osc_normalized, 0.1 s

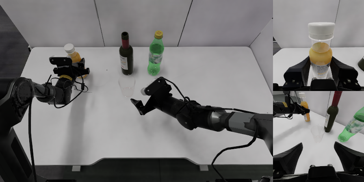R 335 11 124, 61 59 -53, 69 -72 1, 98. L 509 307 101, 96 -1 -28, -1 -100 -1, 53. Camera 22 36 683, 50 0 -87, 1 -100 0

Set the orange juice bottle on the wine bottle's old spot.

[0.000, 0.000, 0.000, 0.000, 0.000, 0.000, -1.00, -0.002, 0.002, -0.004, 0.006, 0.004, -0.002, -0.46]
